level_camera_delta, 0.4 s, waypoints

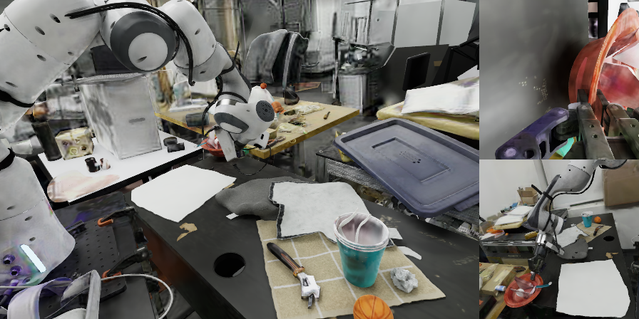R -84 427 1020, -41 61 68, -32 -79 52, 11. Camera 480, -4 43 90, 100 9 0

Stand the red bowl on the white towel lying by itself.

R473458443503497503489
